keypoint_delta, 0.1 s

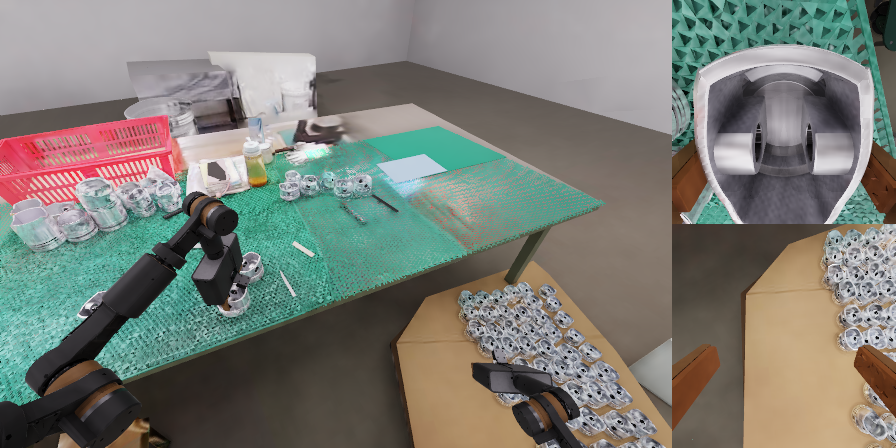R 429 821 362, 2 81 59, 100 1 -4, 72. L -257 602 439, 0 100 0, -9 0 -100, 59. Base. Camera 663, 0 64 77, 100 -1 0

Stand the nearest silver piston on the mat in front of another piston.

R500500500500500500500500500 L501490500504500541496500460 B500500500
